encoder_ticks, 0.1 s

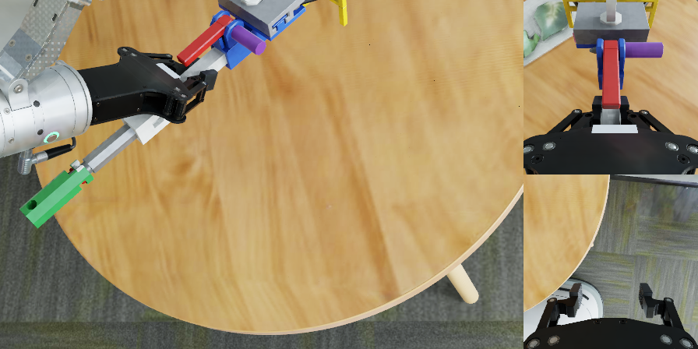R joints 84 46 -95 -71 121 61 -32, 530 -289 127, 19 4 -98, 16 -99 -1, 57. L joints -71 33 91 -74 -83 32 5, 584 66 121, 49 -41 -77, -59 -81 6, 14. Camera 309 -208 715, 28 31 -91, 10 -95 -29
3008,2566,963,1240,3424,2742,1686,57,1239,2426,3081,1201,1101,2409,2109,14

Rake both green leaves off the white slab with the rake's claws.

3008,2566,963,1240,3424,2742,1686,58,1250,2392,3039,1220,1026,2434,2246,0
